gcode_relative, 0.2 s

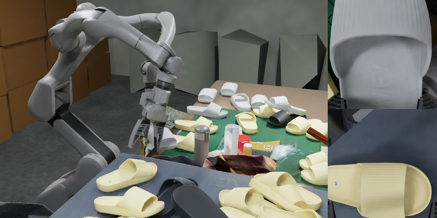R 484 -413 226, -21 -32 -93, 52 77 -38, 117. L 358 21 82, 11 -12 -99, -68 -73 1, 91. Camera 1026 -1664 879, -32 88 -34, 94 34 0

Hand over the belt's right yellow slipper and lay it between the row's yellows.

T1 G91 G1 X0.0 Y0.0 Z0.0 A0.0 B0.0 C0.0 S117.9
T2 G91 G1 X1.4 Y0.9 Z11.5 A0.0 B0.0 C0.0 S83.9
